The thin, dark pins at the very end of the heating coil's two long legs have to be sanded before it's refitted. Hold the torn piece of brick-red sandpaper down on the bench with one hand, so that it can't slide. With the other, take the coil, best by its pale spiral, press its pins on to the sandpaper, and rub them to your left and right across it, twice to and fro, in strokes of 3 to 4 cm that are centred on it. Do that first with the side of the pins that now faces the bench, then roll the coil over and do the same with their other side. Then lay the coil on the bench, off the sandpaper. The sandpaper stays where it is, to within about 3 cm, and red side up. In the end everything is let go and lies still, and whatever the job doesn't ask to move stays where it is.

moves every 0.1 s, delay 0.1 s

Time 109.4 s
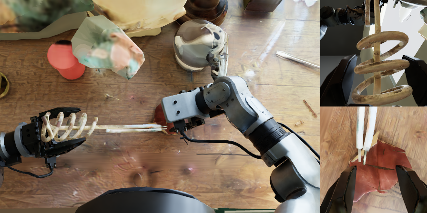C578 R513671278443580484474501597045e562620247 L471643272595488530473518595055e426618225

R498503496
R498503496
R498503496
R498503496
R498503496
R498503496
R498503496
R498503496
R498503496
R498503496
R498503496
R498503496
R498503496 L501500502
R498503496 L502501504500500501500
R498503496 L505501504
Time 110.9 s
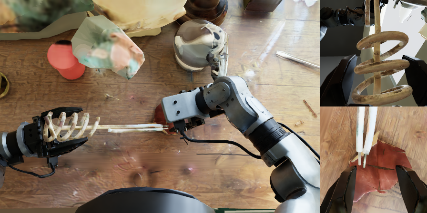C578 R513671278443580484474501597045e562620247 L472642272595489529473516595055e426618225

R498503496 L507502503498500502500
R498503496 L507502502
R498503496 L508502500
R498503496 L508502500
R498503496 L506502500499501501500e499496506
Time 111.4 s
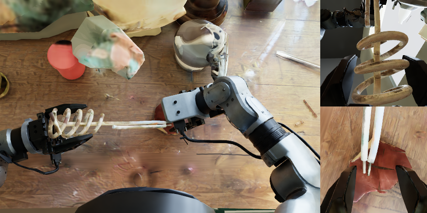C578 R513671278443580484474501597045e562620247 L475642273595491530472517595055e426618226

R498503496 L504502500e499496506
R498503496 L501502498
R498503496 L500502498
R498503496
R498503496
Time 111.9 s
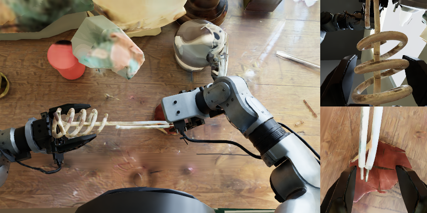C578 R513671278443580484474501597045e562620247 L476643273595492529473516595055e425617228

R498503496
R498503496
R498503496
R498503496
R498503496
R498503496
R498503496
R498503496
R498503496 L495500500
R498503496 L490501500
R498503496 L482501500500499501500
R498503496 L478500500
